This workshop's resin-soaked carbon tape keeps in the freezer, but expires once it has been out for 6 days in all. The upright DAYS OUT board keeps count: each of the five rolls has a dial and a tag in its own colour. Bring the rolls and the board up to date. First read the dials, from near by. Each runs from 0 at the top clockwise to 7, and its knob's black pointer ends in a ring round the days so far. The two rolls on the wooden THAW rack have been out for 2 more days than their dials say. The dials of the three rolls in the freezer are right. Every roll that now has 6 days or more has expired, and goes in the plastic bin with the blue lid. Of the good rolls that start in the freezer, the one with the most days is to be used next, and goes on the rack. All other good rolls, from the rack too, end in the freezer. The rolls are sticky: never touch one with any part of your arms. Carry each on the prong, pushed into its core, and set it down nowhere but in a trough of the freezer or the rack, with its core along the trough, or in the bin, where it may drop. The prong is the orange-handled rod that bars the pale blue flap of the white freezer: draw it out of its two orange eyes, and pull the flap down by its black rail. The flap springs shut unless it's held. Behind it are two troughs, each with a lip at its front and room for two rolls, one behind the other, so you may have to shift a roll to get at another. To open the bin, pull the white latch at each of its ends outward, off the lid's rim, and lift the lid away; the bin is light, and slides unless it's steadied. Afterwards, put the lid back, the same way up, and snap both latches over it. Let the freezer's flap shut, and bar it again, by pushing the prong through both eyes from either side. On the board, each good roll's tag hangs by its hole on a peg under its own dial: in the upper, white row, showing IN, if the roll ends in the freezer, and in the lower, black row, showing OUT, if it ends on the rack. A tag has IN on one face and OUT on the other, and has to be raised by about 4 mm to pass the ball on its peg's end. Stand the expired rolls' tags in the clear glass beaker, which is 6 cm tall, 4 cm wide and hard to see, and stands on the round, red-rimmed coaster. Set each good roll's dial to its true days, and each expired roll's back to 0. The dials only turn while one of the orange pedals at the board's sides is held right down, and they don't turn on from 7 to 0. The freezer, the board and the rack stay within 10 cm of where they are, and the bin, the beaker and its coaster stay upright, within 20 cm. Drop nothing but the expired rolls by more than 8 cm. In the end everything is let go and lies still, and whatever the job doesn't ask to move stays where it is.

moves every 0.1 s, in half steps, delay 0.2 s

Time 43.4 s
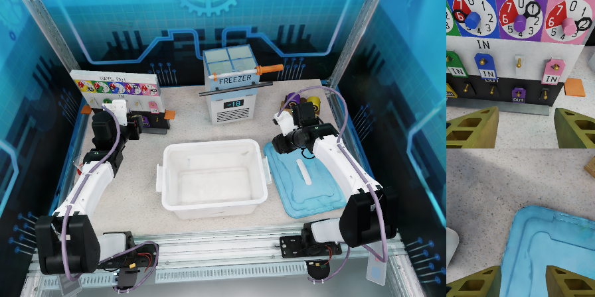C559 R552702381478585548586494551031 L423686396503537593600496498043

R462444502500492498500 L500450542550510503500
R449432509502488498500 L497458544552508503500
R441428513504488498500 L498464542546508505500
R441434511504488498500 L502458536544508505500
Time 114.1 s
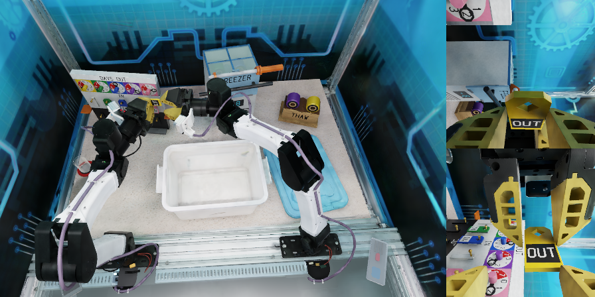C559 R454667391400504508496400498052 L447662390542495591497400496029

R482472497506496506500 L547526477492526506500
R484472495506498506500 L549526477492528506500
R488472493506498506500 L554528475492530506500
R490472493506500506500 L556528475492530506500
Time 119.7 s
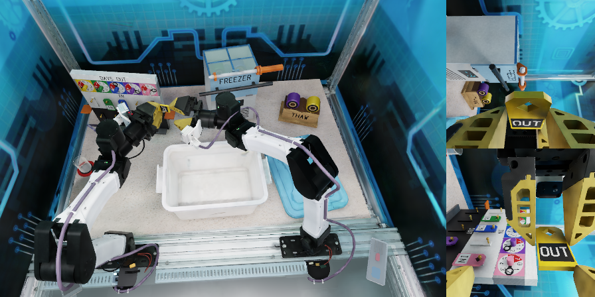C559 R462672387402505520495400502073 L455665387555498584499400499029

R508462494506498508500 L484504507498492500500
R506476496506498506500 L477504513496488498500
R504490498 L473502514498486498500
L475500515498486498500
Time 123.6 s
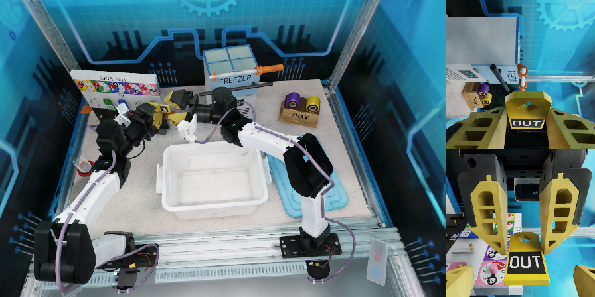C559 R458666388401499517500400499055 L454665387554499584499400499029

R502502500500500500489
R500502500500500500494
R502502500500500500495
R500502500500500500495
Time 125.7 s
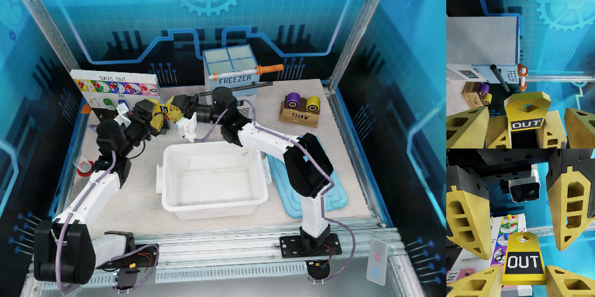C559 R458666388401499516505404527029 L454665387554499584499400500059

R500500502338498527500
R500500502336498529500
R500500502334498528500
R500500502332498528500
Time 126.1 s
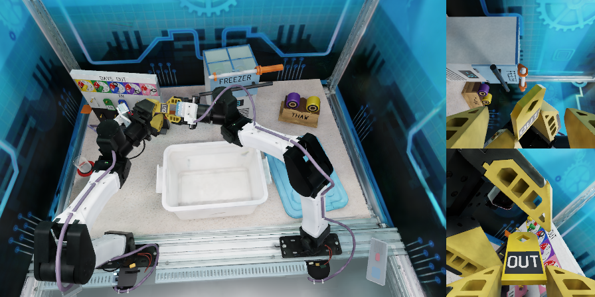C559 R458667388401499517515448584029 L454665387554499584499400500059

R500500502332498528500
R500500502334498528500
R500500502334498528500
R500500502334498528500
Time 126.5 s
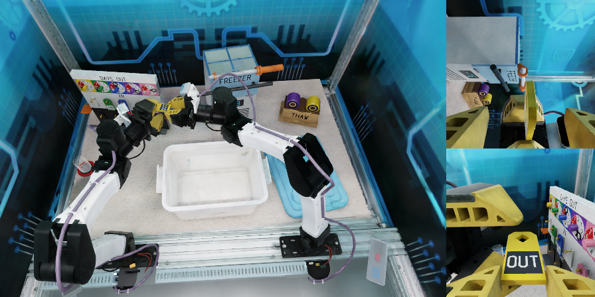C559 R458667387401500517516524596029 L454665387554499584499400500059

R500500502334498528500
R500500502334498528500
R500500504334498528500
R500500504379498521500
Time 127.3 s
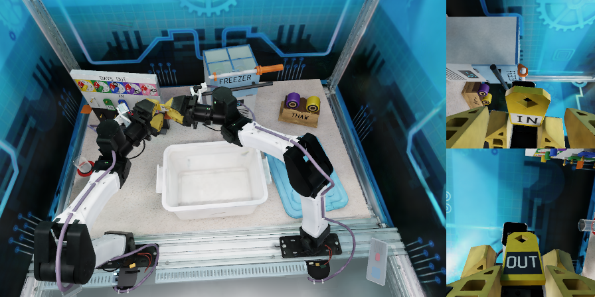C559 R458666387401500517501600506029 L454665387554499584499400500059

R500500502492500502500
hold
hold
hold
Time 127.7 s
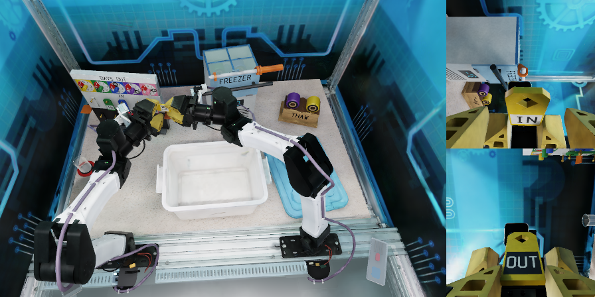C559 R458666387401500517500600501029 L454665387554499584499400500059

hold
L500500506502496500500
L501500512504492500500
L501500512504492500500
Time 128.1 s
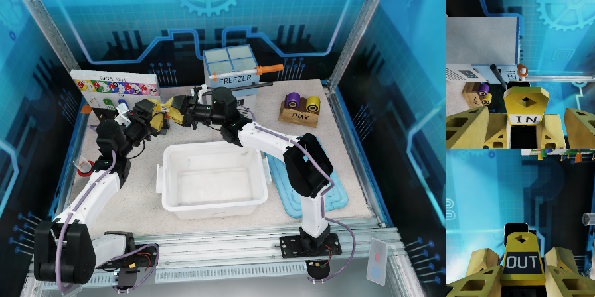C559 R458666387401501517501600500029 L454665387554499584499400499059

L499500510504492500500
L500498504
hold
hold
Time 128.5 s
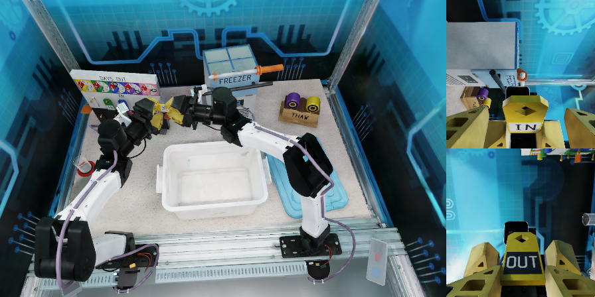C559 R458667387401501517501600500029 L454665389551497586499400498059

L504504500500498500464
L504506500500500500464
L502506500498500500481
L502500498500500500495
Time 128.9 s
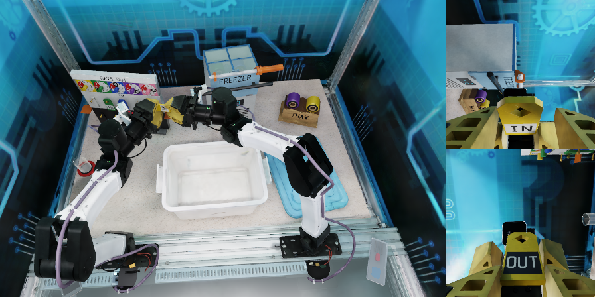C559 R458666387401500517500600500029 L454665389550497587498400498029

L502500498500500500495
L502500498500500500495
L502500498500500500505
hold
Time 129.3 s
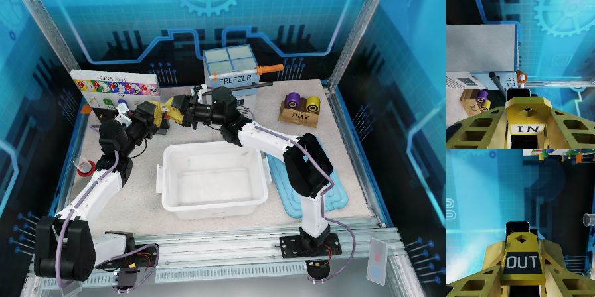C559 R458666387401500517500600500029 L454665389550497587498400498029

hold
hold
R500502500500500498540
R500500500500500500540
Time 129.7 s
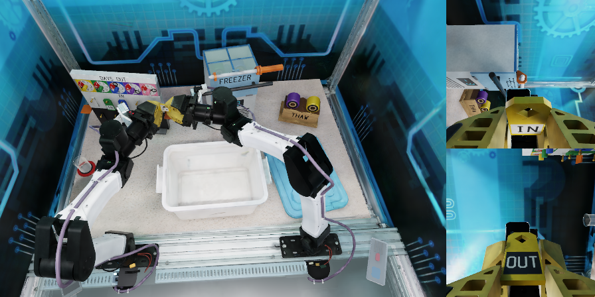C559 R458666387401500517500600500029 L454665389549497587498400498029

R500498500500500500528
R500496500502500500506 L496498500
R500496500
R500496500
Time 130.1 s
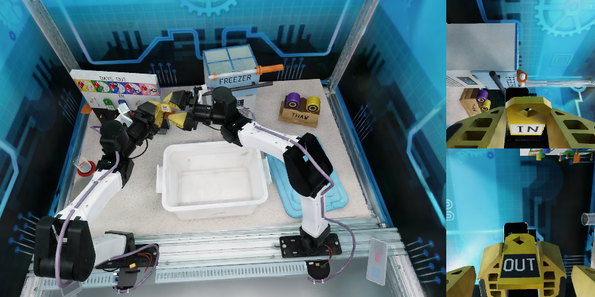C559 R458667387401501517501600499073 L454666389550497587498400498029

R500494500
R500494500
R500494500
R500494500
R514494497
R528496496
R543498490
R555498489
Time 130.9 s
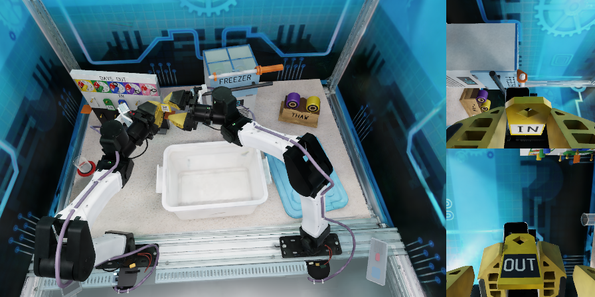C559 R458667387401501516501600500073 L454666389550497587498400498029

R549484487
R535462486508502506500
R523460485508500508500 L473510508503500516500
R517468485508500506500 L447522517504498532500
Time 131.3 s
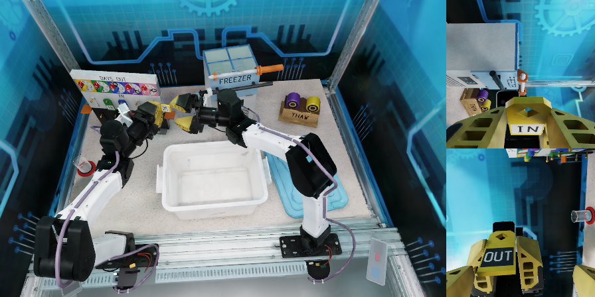C559 R463671387402504517504600497073 L454666389550498587499400498029

R517472487508500506500 L451522515504500530500
R517472487508500506500 L453532517502502536500
R515470489508500506500 L455540521500506542500
R510472495508502506500 L461536522496506536500
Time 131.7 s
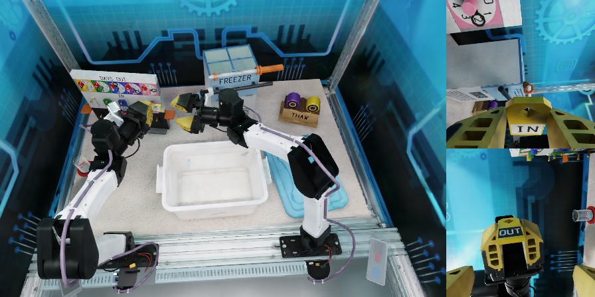C559 R464670386401504516504600497073 L445667390547499589512401493029

R506482498504502504500 L455534523498506540500
R502498502 L453534523499508544500
R500508504 L461530520498506536500
R500510504 L455536521498506538500
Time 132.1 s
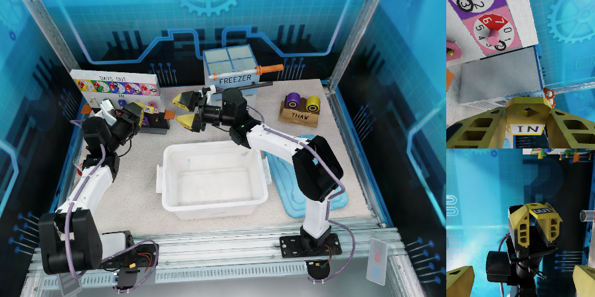C559 R465665385401500516500600501073 L436672394545507589531405492029

R500508504 L451538523498506542500
R500506504 L457530522498506534500
R500506504 L451534521498504538500
R500506504 L447538521500506542500
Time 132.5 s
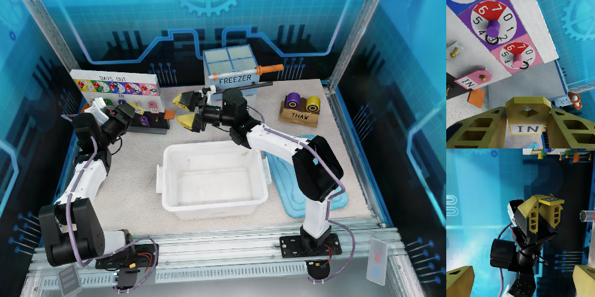C559 R465666385401500517500600501073 L426676397541514590549413492029

R498506502 L457530520498506534500
R498506502 L449536521498504536500
R498506502 L447538523498506540500
R498506500 L455530521498506532500
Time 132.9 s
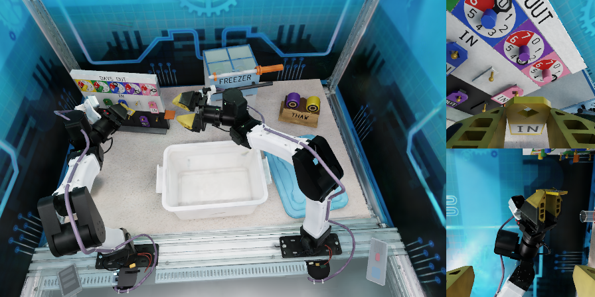C559 R465666385401500517500600501073 L418680399537520591564424491029

R498506500 L447536521498504536500
R498506500 L445538523498504540500
R498506500 L455532519498504532500
R498506500 L447536521498504536500
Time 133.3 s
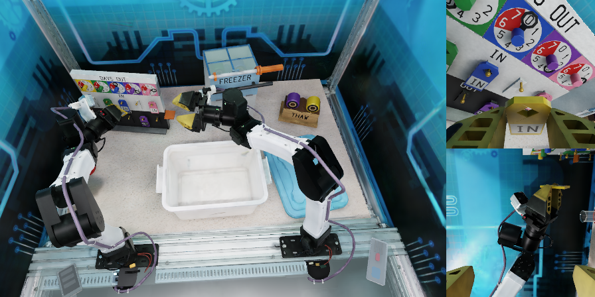C559 R465666385401500517500600501073 L409684402531525592578439490029

R498504502 L439538522498502540500
R498506500 L447532523498502532500
R498504500 L441536523498500536500
R498504500 L434540524498500540500
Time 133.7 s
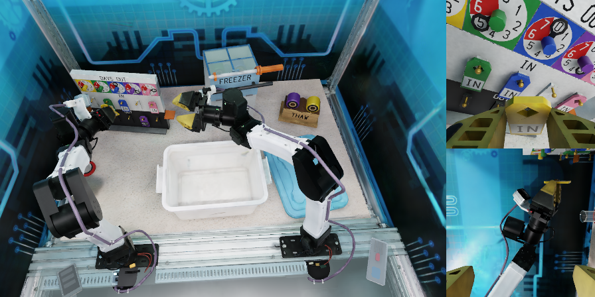C559 R465666385401500517500600501073 L400688405526528592589455489029

R498504500 L443532523498500532500
R500504502 L434536524498496536500
R500504502 L430538526500496540500
R498504502 L442530525498496530500
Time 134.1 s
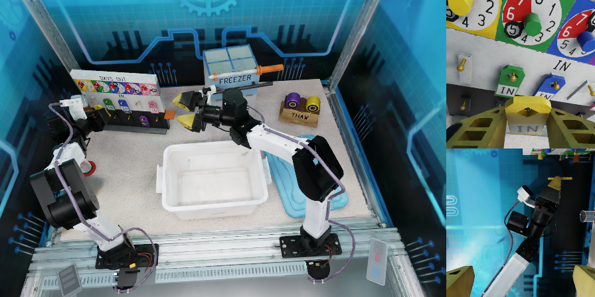C559 R465666385401500517500600501073 L392693407522531592595471488029

R498504500 L438528524500496532500
R500504500 L440520525502496532500
R500504502 L449516523502496528500
R500504502 L454516529503496522500
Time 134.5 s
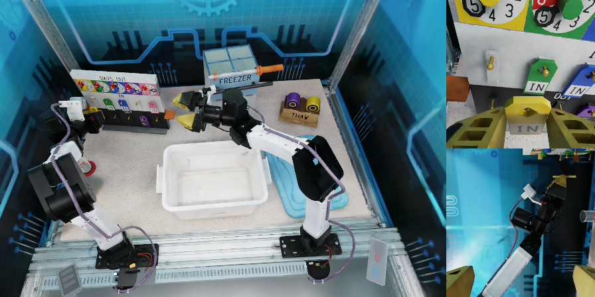C559 R465666385401500517500600501073 L385697409516534593598486488029

L464512534503498518500
L468508536503498514500
L476504533501496510500
L482504531500496506500
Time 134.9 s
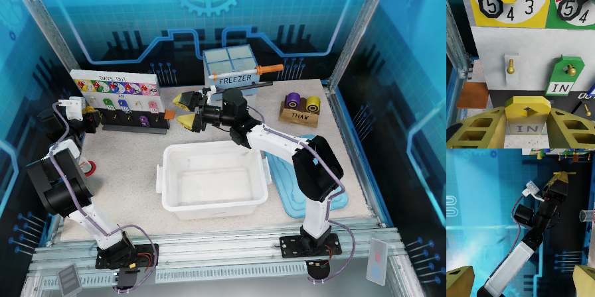C559 R465666385401501517501600501073 L381699412513535593599495488029

L488504533
L490506531
L492510532
L498512532
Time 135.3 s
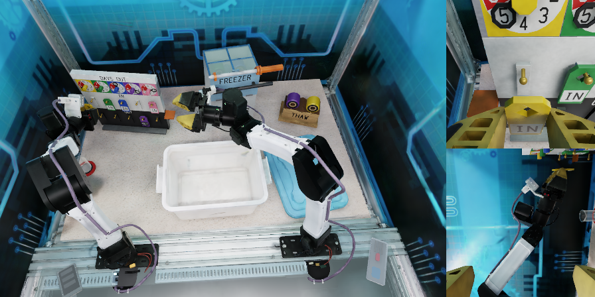C559 R465666385401501517501600501073 L378698415510534594599499490029

L498512530
L499512524
L497512518
L497512516
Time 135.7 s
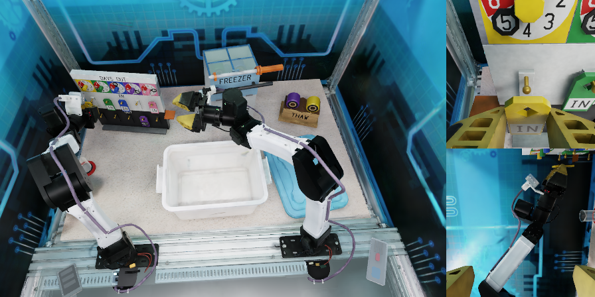C559 R465666385401501517501600501073 L378699417510534594599500490029

L497512516
L499510512
L500508506
L500504502
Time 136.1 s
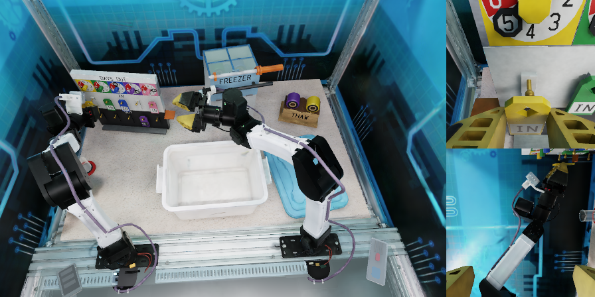C559 R465666385401501517501600500073 L378700419509534594600500490029

hold
L500504500
L502506498
L502506498
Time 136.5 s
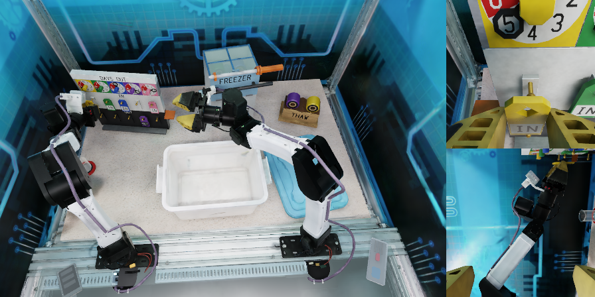C559 R465666385401501517501600500073 L377699419509534594600500490029

L502506498
L502504498
L502504498
L502504498
hold
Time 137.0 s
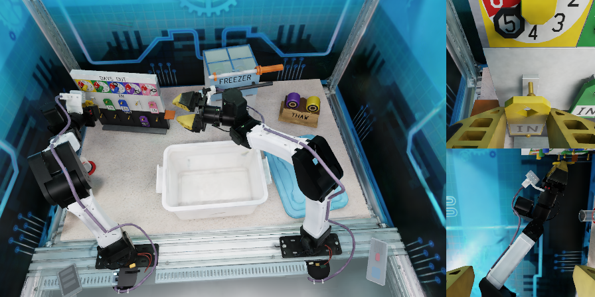C559 R465666385401501517501600500073 L378700419509534593600499490029

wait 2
L502502502500502498500
L506502504
L506502504
L506500504
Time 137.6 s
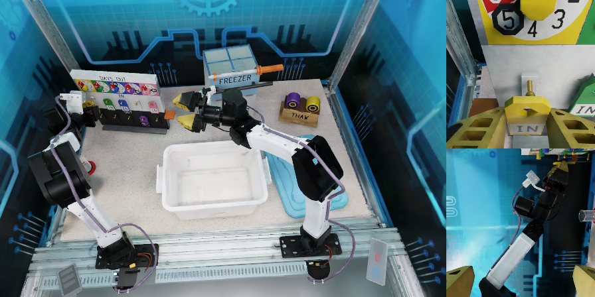C559 R465666385401501517501600500073 L378700419509535593600499491029

L502496502
hold
hold
hold
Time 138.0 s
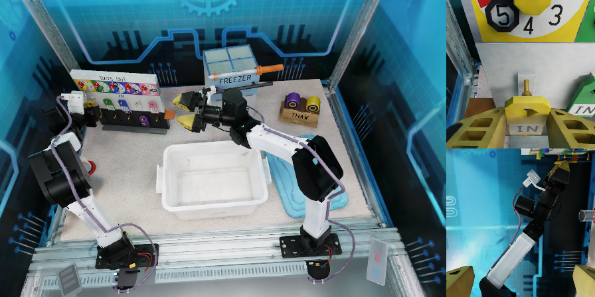C559 R465666385401501517501600500073 L378700420510535593599498490029

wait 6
L502500502
L502498506
L502498508
L502498508
L504498508
L506500508
L506500506
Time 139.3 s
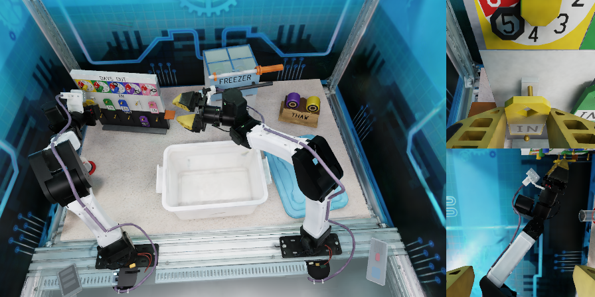C559 R465666385401501517501600500073 L378700421510535593599498490029

L506500506
L504500504
L502500502
hold
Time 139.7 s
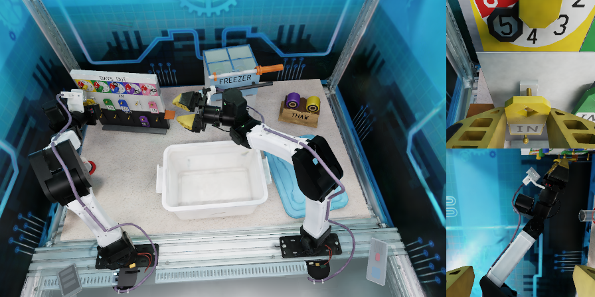C559 R465666385401501517501600500073 L378700421510535593599498490029

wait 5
L500498506
L501500512502502502500
L501500516
L501502516
L499500510
L500498504
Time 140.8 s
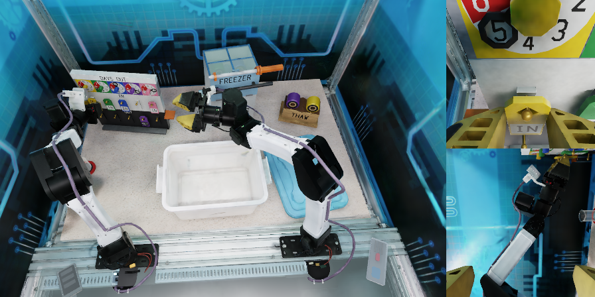C559 R465666385401501517501600500073 L379701424512535593599498488029

L498502500
L498504500
L498504500
L498504500
L498504500500498500515
L498504500500498500515
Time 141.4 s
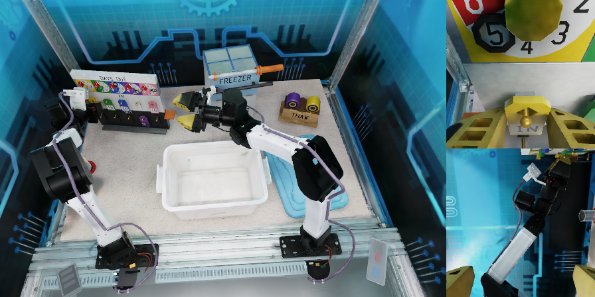C559 R465666385401501517501600500073 L379701424512535593599498488029

L498502500500498500510
hold
hold
hold
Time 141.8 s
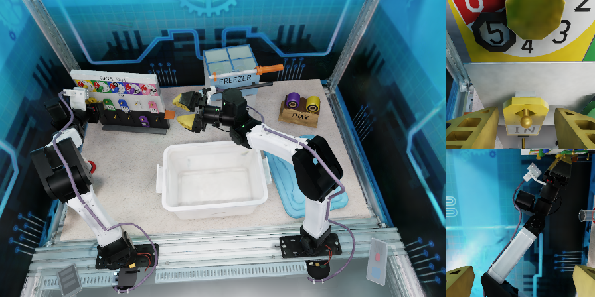C559 R465666385401501517501600500073 L379701424512535593599498488043

hold
hold
L499498480
L496492462
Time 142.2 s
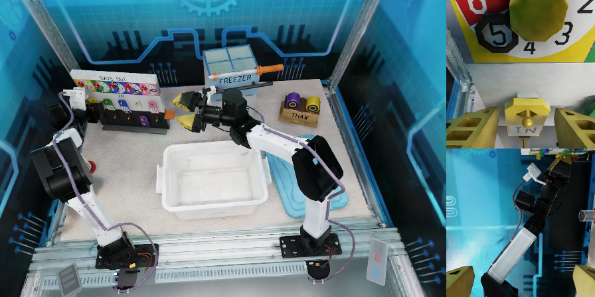C559 R465666385401501517501600500073 L379701424511534593599498489043

L507488444
L520468437
L536444430508500506500
L546438431510500509500
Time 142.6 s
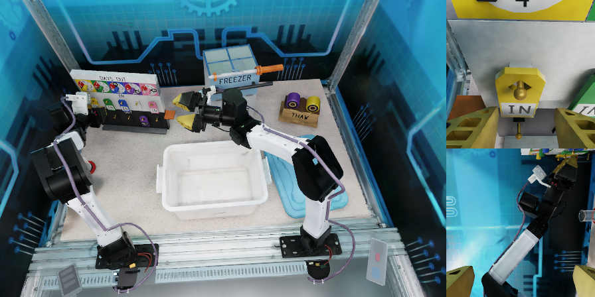C559 R465666385401501517501600500073 L381706419512538592599495489043

L546450441508498506500
L537464476506498506500
L536478504506498504500
L531486516
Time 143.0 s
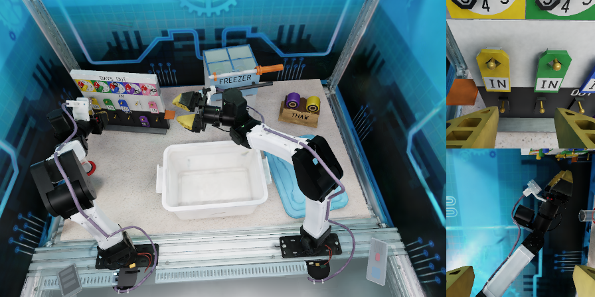C559 R465666385401501517501600500073 L387700411510537593599498490043

L523490515
L510492507
L502498508
L497502510
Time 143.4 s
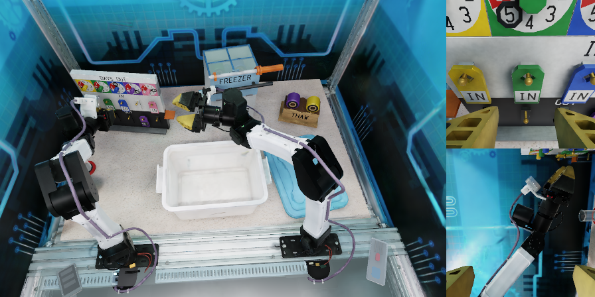C559 R465666385401501517501600500073 L393699414511535593599499489043

L499504514
L501500516
L501492520
L499484520
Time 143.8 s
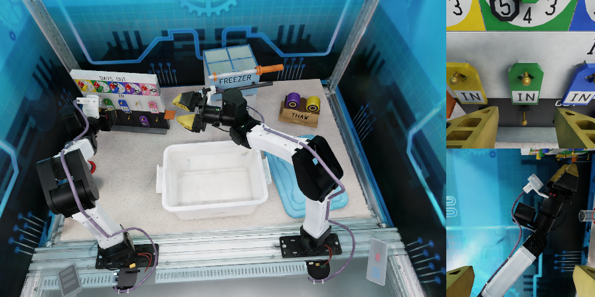C559 R465666385401501517501600500073 L393702415510537593600498491043

L497476518
L495474512
L495474510
L496476508
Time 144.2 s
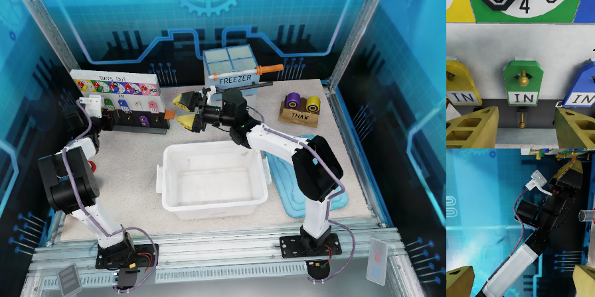C559 R465666385401501517501600500073 L393703417510537592600498490043

L496478508
L498480506
L498488504
L500492502
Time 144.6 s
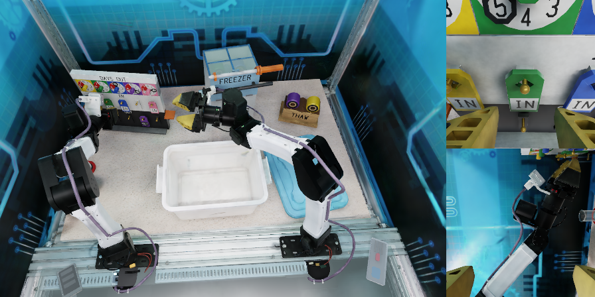C559 R465666385401501517501600500073 L393701418509535593600499490043

L500496500
hold
hold
hold
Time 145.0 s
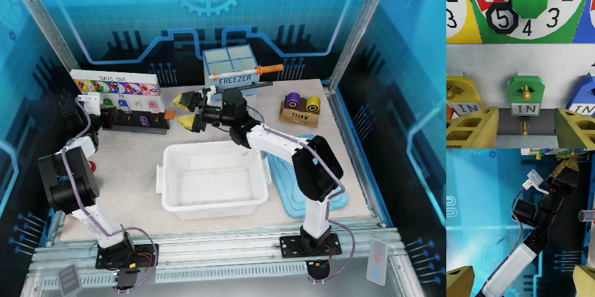C559 R465666385401501517501600500073 L393700418509535593600499491043

L500500506
L501502512
L501502512
L501510514
L499516514496498498500
L499514514
L499514514
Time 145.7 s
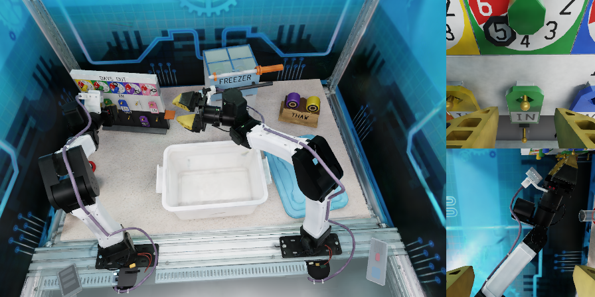C559 R465666385401501517501600500073 L393699420509534594600499491043

L501516514
L499518512
L500516508
L498512504
